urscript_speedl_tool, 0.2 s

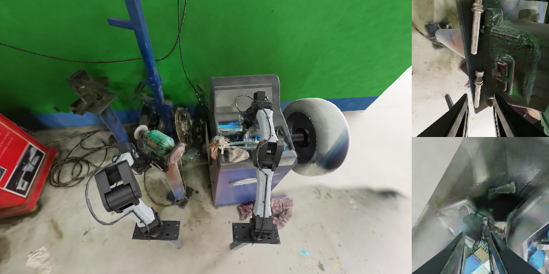R 269 730 712, -4 85 52, 69 40 -61, 27. L -310 827 452, 28 85 44, 51 -52 69, 30. Camera 1676, 0 79 62, 100 0 0

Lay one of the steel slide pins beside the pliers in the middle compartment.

speedl(in_tool([0.000, 0.000, 0.000, 0.00, 0.00, 0.00]), a=5) # right
rq_move(184) # right
speedl(in_tool([0.001, -0.003, 0.001, 0.00, 0.00, 0.00]), a=5) # left
rq_move(180) # left
